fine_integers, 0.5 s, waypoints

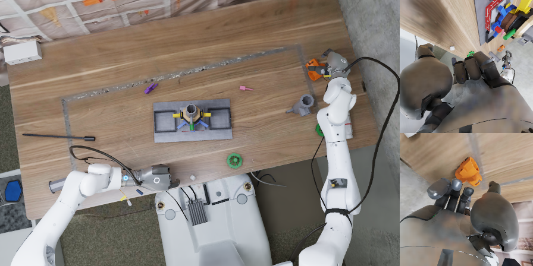R 673 -540 95, 23 18 -96, -47 88 5, 64, tips -59 -122 241, -56 -200 240, -11 -127 172, 11 -127 167, 23 -134 139. L 347 133 98, 25 -21 -94, 0 -98 22, 54, tips -79 133 220, -78 200 222, -32 148 127, -13 151 125, 2 166 111. Camera 290 20 1384, 16 -3 -99, -21 -98 0
67282,-54020,9544,-6905,27780,1782,6369,-5882,-12229,24080,-5631,-20041,24037,-1075,-12721,17246,1071,-12661,16669,2283,-13390,13942,34705,13276,9814,29014,377,3708,5404,-7869,13322,22039,-7829,20025,22184,-3200,14792,12739,-1306,15068,12540,193,16577,11126

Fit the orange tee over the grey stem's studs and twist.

68325,-56375,7841,-5614,28234,2894,6622,-5882,-12228,24080,-5621,-20019,24039,-1075,-12721,17246,1071,-12661,16669,2283,-13390,13941,34716,13272,9824,29011,375,3713,5601,-7871,13338,22040,-7802,19962,22188,-3200,14792,12738,-1308,15074,12531,192,16578,11125
